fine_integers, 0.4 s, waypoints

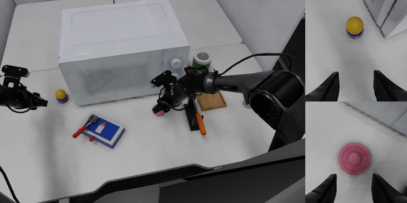R 357 -111 78, 36 20 -91, 48 -88 0, 41. L 407 337 149, 48 -21 -85, -40 -92 0, 40. Camera -142 37 796, 58 -12 -80, -19 -98 0
35698,-11148,7794,-28799,-7335,-6132,4067,40715,33662,14941,28640,-6016,8020,3952

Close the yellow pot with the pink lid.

36201,-10644,7925,-28706,-7473,-6366,3966,40713,33637,14954,28640,-6004,8047,3954
